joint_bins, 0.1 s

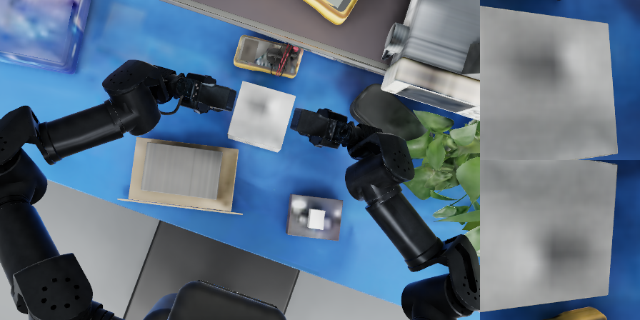R joints -48 -36 67 -94 -6 34 52, 479 -57 134, 9 51 -85, 99 6 14, 14. L joints -44 51 -64 -101 12 33 -49, 466 150 133, 15 -50 -85, -99 -5 -14, 15. Camera 278 38 1279, 6 2 -100, 33 -94 0

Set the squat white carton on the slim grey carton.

131 132 130 137 130 122 125 34 131 124 126 136 126 122 131 33
